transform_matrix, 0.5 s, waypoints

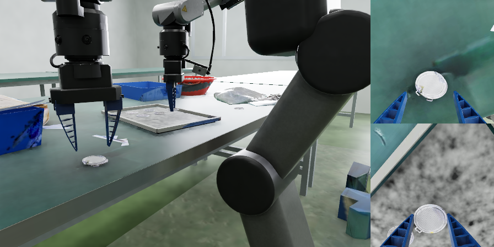R 323 -23 42, 0 0 -100, -54 84 0, 41. L 201 360 39, 1 0 -100, -41 -91 0, 55. Camera -237 657 191, 58 -78 -23, -80 -60 0
right matrix: -0.844 -0.537 0.002 0.323 -0.537 0.844 0.001 -0.023 -0.003 0.000 -1.000 0.042; gripper: 0.041
left matrix: 0.911 -0.413 0.009 0.201 -0.413 -0.911 -0.003 0.360 0.009 -0.001 -1.000 0.039; gripper: 0.055

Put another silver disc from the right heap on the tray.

right matrix: -0.843 -0.537 0.001 0.322 -0.537 0.843 0.000 -0.023 -0.001 0.000 -1.000 0.025; gripper: 0.035
left matrix: 0.911 -0.413 0.005 0.200 -0.413 -0.911 -0.005 0.359 0.007 0.003 -1.000 0.017; gripper: 0.056
